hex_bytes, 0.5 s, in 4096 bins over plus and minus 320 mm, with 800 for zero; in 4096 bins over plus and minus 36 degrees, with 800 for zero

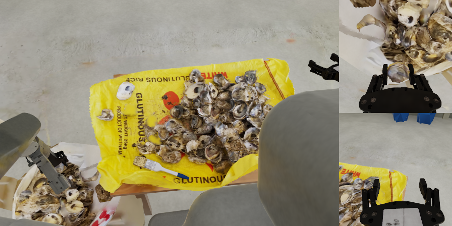R 455 548 507, -31 28 91, 94 -2 33, 70. L -384 835 286, 1 100 4, -78 3 -63, 35. Camera 782, 0 86 52, 100 0 0

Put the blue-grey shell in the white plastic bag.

80080080080080080000081B87D9D57EB817891FFF
